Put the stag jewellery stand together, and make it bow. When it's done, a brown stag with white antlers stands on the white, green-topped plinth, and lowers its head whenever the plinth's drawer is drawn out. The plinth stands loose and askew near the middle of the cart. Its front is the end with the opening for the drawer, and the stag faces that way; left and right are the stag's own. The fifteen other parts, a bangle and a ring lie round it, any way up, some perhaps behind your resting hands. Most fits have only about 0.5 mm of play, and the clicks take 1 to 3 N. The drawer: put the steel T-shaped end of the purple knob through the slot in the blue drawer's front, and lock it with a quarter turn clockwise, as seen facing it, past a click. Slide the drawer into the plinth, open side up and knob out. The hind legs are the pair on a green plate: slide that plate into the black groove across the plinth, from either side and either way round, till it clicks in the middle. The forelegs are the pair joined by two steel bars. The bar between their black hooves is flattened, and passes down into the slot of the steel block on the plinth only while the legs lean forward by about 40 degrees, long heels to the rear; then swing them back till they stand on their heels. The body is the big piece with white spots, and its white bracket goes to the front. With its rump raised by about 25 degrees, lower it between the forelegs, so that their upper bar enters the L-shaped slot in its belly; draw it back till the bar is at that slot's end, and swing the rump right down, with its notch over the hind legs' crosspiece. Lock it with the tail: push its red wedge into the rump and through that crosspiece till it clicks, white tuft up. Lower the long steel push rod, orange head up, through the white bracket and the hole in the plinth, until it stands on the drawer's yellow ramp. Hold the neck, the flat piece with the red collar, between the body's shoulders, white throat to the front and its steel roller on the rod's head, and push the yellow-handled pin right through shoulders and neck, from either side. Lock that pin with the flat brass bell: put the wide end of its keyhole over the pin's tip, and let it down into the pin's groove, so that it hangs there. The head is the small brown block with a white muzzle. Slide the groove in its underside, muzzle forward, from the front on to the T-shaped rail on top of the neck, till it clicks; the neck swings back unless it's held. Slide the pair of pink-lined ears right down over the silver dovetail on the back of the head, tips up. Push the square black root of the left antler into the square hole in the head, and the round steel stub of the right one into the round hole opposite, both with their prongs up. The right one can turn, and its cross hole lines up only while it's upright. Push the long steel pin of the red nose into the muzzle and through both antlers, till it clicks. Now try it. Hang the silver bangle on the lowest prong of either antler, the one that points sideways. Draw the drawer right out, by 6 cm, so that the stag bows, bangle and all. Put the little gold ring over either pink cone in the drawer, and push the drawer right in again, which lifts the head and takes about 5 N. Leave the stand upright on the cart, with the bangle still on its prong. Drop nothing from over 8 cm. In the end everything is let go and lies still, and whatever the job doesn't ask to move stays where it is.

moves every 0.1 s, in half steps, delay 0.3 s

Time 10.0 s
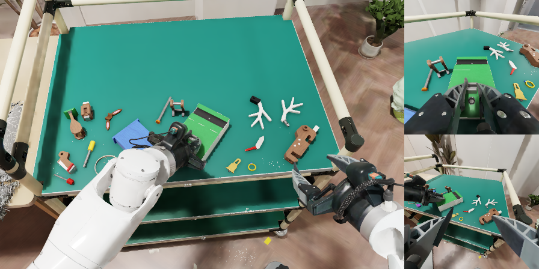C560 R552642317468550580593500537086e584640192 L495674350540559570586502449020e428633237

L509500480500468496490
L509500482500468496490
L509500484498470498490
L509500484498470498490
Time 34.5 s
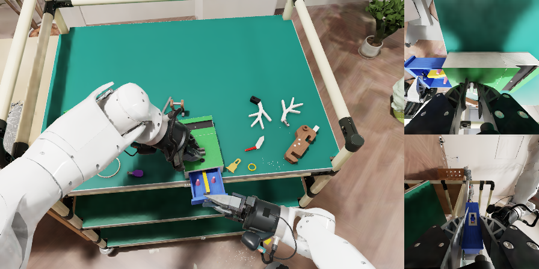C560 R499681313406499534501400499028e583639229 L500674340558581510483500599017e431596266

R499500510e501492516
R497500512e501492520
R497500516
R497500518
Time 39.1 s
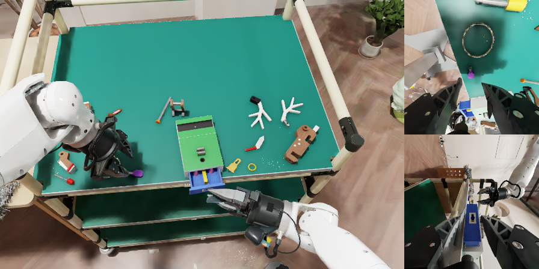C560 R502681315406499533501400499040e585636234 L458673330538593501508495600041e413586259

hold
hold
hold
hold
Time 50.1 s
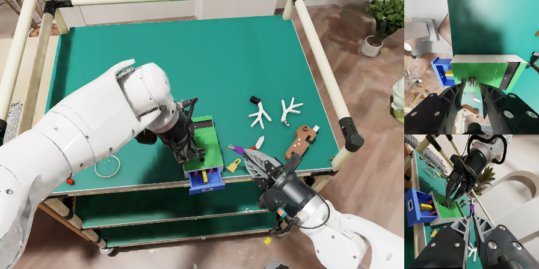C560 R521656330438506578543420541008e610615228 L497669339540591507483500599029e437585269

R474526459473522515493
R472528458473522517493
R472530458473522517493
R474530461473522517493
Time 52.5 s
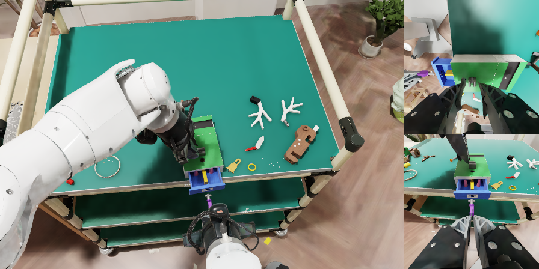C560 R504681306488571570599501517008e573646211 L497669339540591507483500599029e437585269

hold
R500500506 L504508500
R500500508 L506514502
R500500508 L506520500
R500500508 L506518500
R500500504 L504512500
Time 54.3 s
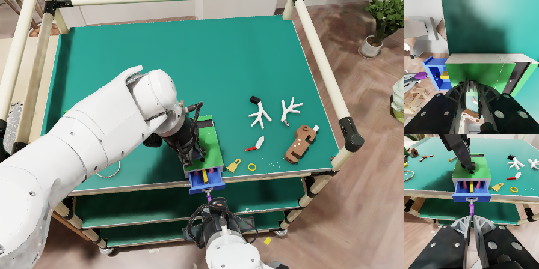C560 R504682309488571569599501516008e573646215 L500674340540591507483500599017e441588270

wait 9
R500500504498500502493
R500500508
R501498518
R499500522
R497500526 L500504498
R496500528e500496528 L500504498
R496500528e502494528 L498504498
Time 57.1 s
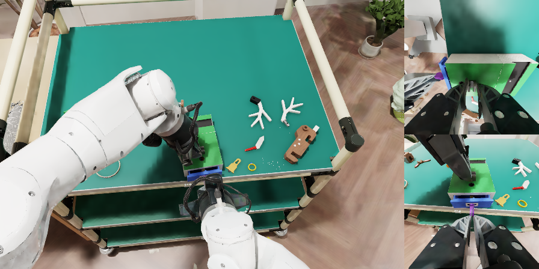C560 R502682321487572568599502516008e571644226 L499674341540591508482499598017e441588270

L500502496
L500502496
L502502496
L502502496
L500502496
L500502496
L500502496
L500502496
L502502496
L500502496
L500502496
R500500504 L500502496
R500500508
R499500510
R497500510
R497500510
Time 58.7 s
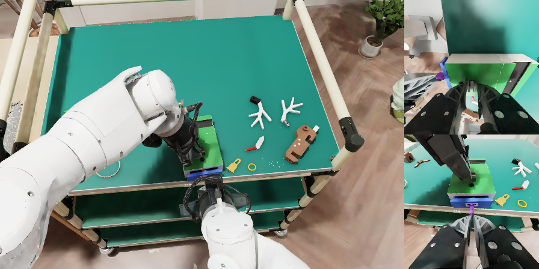C560 R502682321487572569599502517008e571644227 L500674340540591507483500598017e440588270

R499500510
R500500508e505496510
R500500504e506496508
hold
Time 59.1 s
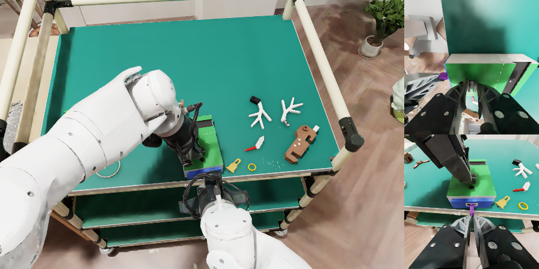C560 R502682323487572569599502517008e571644228 L500674340540591507483500598017e440588270

hold
hold
R500500502497500516493
R500500500494500532493
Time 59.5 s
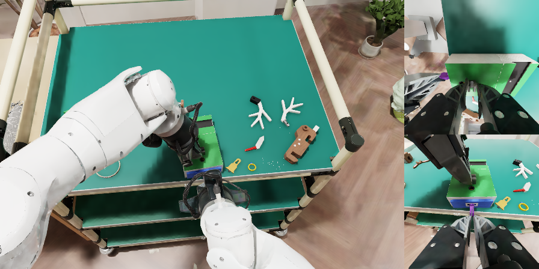C560 R502682323487572568599502517008e572644229 L500674340540591507483500598017e440588270

R502500500494500536493
R502500500494500536493
R502500500494502536493
R502500500494502536493
R502500500494500536493
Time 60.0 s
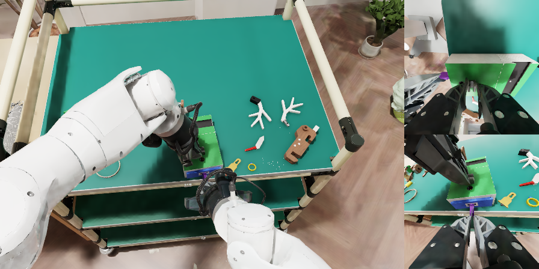C560 R501682323472570566596523517008e577643226 L499674340540591507482500598017e440588270

R502500500494500536493
R502500500492502536493
R502500500492502538493
R502500500494502536493
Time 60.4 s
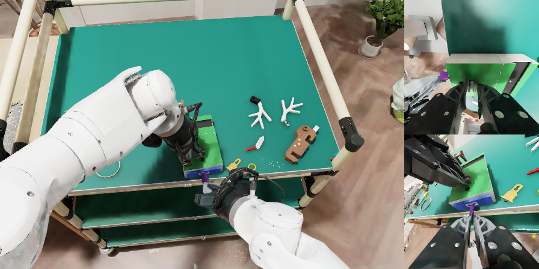C560 R501682323454563563587548516008e582642221 L499674340540591507482500598017e440588270

R502502500494500536493
R502502500492500536493
R502502500492502536493e491508483
R502500500494502536493e487510485
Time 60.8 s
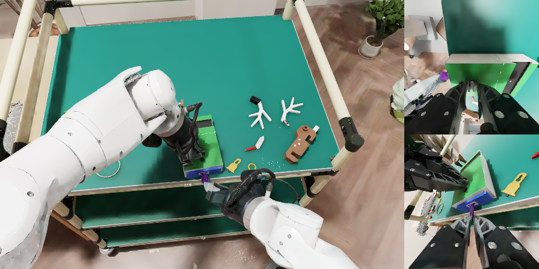C560 R501681323439552560571570512008e584641218 L499674340540591507482500598017e440588270

R502502500492502538493
R502502500492500538493
R502502502494500536493
R502502502492500536493
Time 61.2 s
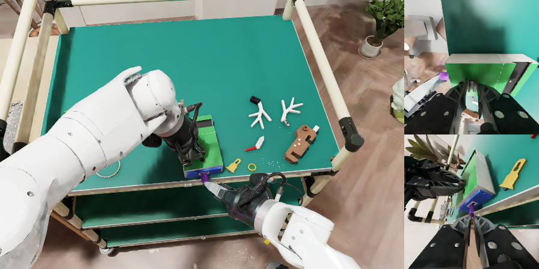C560 R501681323427537558550586509008e583642215 L499674340540591507482500598017e440588270

R500502502492502536493
R500502502492502536493
R500502500492500536493
R502502502494500536493
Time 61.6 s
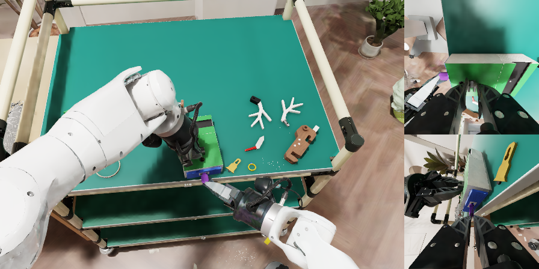C560 R501681323420519556525597504008e581643216 L499674340540591507482500598017e440588270

R500502502494500536493
R500502502495500522493
R500502502498502506493
hold
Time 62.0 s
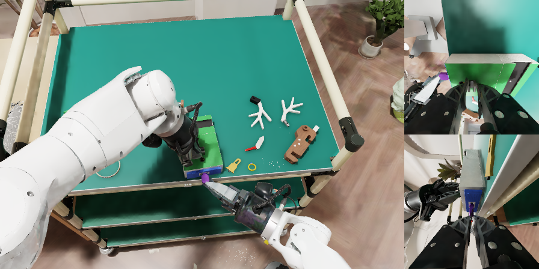C560 R501681323417499556499600500008e576644218 L499674340540591507482500598017e440588270

hold
hold
hold
R500500500500500500514 L500502500500502500514
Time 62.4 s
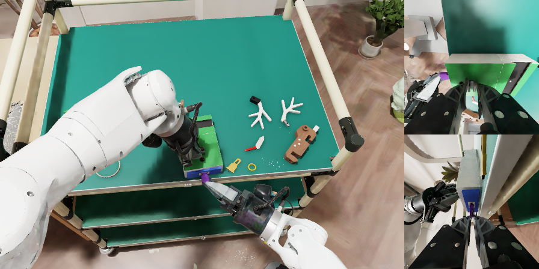C560 R501681323417495556494600499008e574645220 L499674340540591507482500598017e440588270

R500500500500500500513 L500502500500502500513
R500500500500500500510 L500502500500500502510
L498496508
L498496508
L498496506
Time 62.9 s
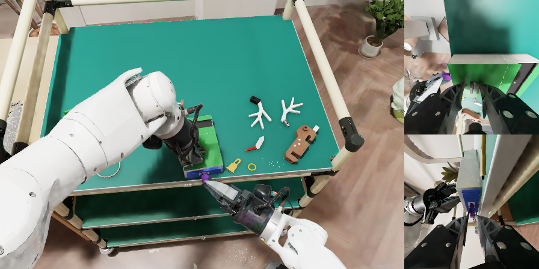C560 R501681323418495557493600499020e574645220 L500675339540591505484501599028e441589270

R513500491 L490478505504492498506
R525502481 L484460503506482498506
R521502485 L478456503506472496500
R506502494 L478462501506468494500
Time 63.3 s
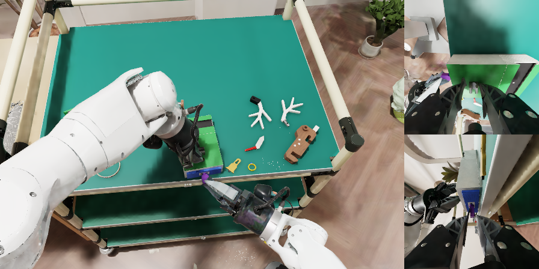C560 R501681323418495557493600499020e575645220 L499675339540592507482500598029e439588269

L468470500506466492500
L462474500508464492500
L452480499506464494500
L450482499506464494500
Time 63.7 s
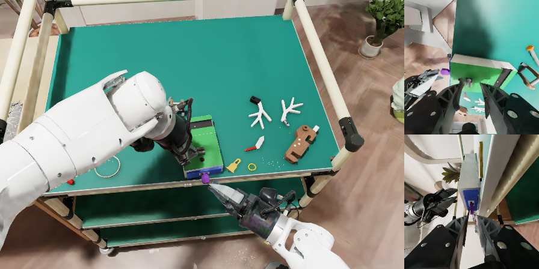C560 R504681321418495557493600499020e577645218 L494668341538590520462496592034e427586266

L442484505508464494500
L438486503506464492500e450504463
L432490504506464494508e454498465
L425490508508464496508
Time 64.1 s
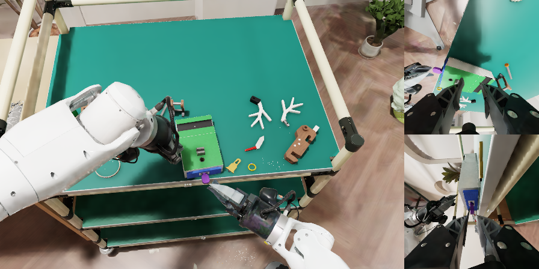C560 R504681321418495557493600499020e577645218 L484664342533587536438491578034e414589259

L456494502504478496500
L456498502502480496500
L441496509506472496500e475498477
L450498507504478496500e481492483
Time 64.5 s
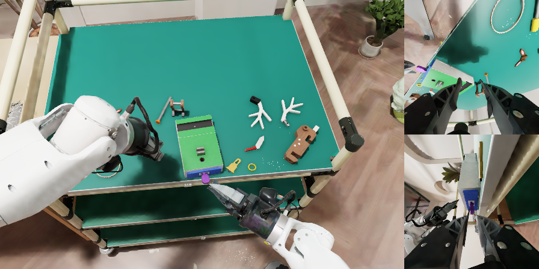C560 R504681321418495557493600499020e577644218 L470662344525584548421490560041e405590252

L452500503504478498500
L437496511506470496500
L452500505504478496500
L452502507504478496500
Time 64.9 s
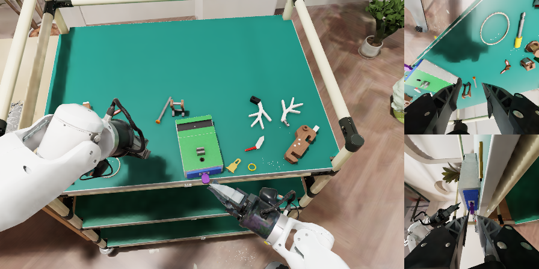C560 R504681321418495557493600499020e577644218 L460661345519582554412490546041e401591248

L441502511506470496500
L452504507504478498500
L454506508504478496500
L437504513506468494500
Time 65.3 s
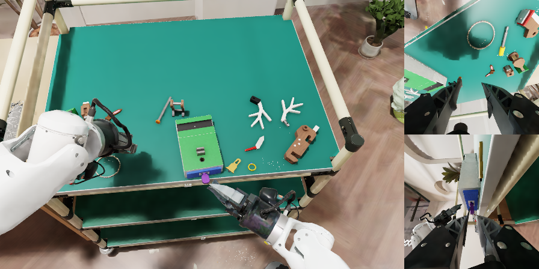C560 R504681321418495557493600499020e577644218 L449662347510579560404491528041e399592245

L452506507504476498500
L457508510504476498500
L445508515506468494500
L441514517506464494500
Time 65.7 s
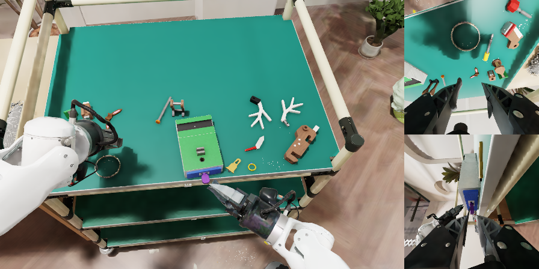C560 R504681321418495557493600499020e577644218 L438663349500577564401492509041e397594243

L451514515506468496500
L473510509504480496500
L477510509504480496500
L477510513504478496500
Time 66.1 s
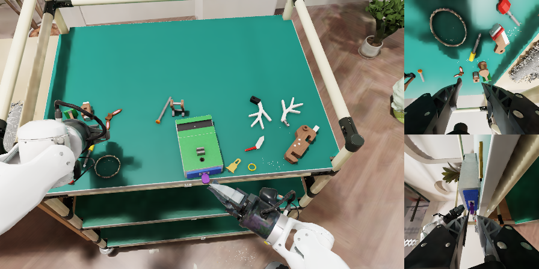C560 R504681321418495557493600499020e577644218 L427665352487574566401494486041e398596243

L481512511502480498500
L486508507502484498500
L492506508502486498500
L492508508504486498500
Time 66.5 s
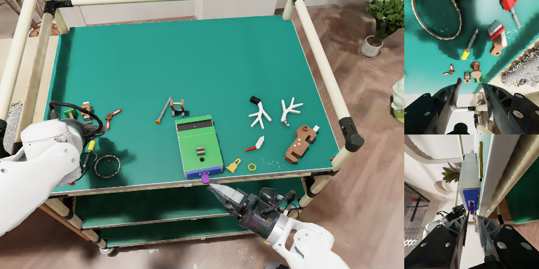C560 R504681321418495557493600499020e577644218 L422667354478572566404496471041e400599244

L495508510504486496500
L494510508502484496500
L491508510502484498500
L496506506502492498500
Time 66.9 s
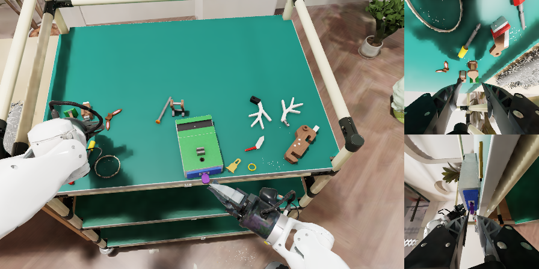C560 R504681321418495557493600499020e577644218 L420668356471571565408498461041e403601246

hold
hold
hold
hold
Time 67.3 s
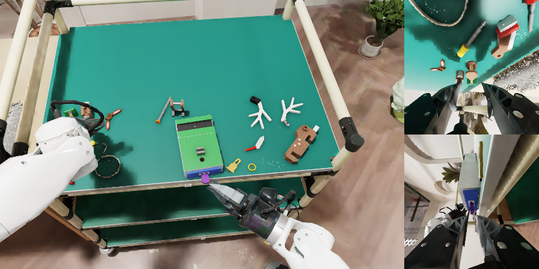C560 R504681321418495557493600499020e577644218 L419670357467570564411500454041e405602248

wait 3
L496518506
L493532512
L495532510
L497526510
L497522510
L500520508
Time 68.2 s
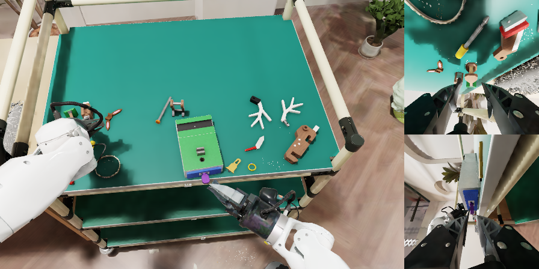C560 R504681321418495557493600499020e577644218 L417673358468570564411501454041e407604248

L500516506
L500514508
L497514510
L497512510
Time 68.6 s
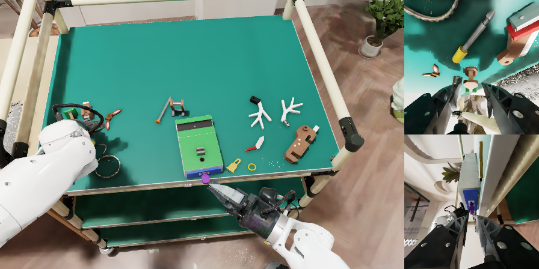C560 R504681321418495556493600499020e577644218 L417677360467570564411501454041e409605250

L500510506
L502506502498502502460
L504504500498502502460
L504502502500500502472
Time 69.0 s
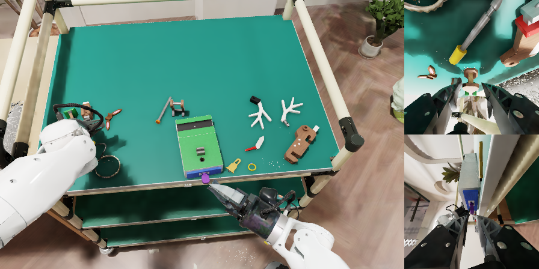C560 R504681321418495556493600499020e577644218 L415679362467570564411501454041e411606251

L504502500500500500473
L504502500500502500473
hold
hold
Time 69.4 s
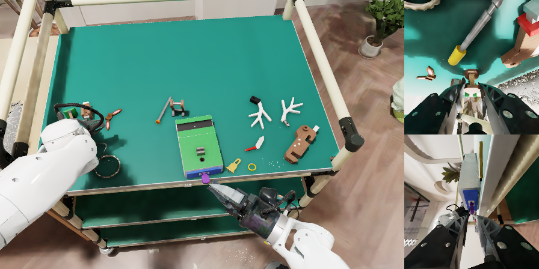C560 R504681321418495556493600499020e577644218 L415680362467570563411500454028e412606252

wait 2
R509474488507504486500 L502470498498498494490
R517450477515510473500 L504438498497496488490
R522434471520512471500 L508408504497492476490
R516436471518512471500 L514400505496490466490
